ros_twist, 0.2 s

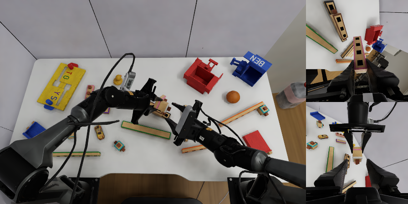R 249 -35 213, 67 66 -34, 71 -43 56, 55. L 290 19 203, 23 -63 -74, 71 -41 57, 31. Camera 12 8 854, 40 3 -92, 0 -100 -4

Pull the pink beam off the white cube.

right_twist: {linear: {x: 0.036, y: 0.038, z: -0.017}, angular: {x: 0.00, y: 0.00, z: 0.02}}
right_gripper: {position: 0.056}
left_twist: {linear: {x: 0.000, y: 0.000, z: 0.000}, angular: {x: 0.00, y: 0.00, z: 0.00}}
left_gripper: {position: 0.000}
